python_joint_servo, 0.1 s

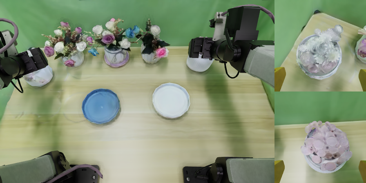R joints 0 84 53 -13 1 0, 408 -235 147, 72 -2 -69, -2 -100 0, 94. L joints 26 77 46 -12 0 -1, 337 399 145, 65 33 -68, 46 -89 0, 93. Camera -5 6 584, 48 2 -88, 2 -100 -1
right.servo_j([-0.004, 1.473, 0.926, -0.221, 0.022, 0.007])
right.gripper.move(0.094)
left.servo_j([0.453, 1.340, 0.801, -0.214, -0.005, -0.018])
left.gripper.move(0.093)

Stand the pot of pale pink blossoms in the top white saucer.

right.servo_j([-0.003, 1.469, 0.928, -0.218, 0.021, 0.008])
left.servo_j([0.454, 1.341, 0.800, -0.211, -0.006, -0.019])
left.gripper.move(0.094)
